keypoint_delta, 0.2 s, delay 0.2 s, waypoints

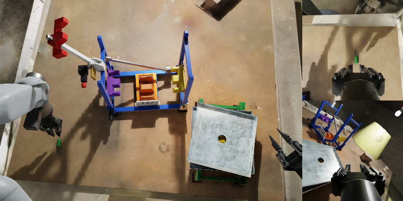R 406 927 199, -42 30 86, 57 -65 51, 31. L -366 1093 230, -1 97 -25, -100 0 6, 22. Camera 1149, 0 95 32, 100 0 0

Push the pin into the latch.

R500501499504497503498502498 L497517493504501501495501502
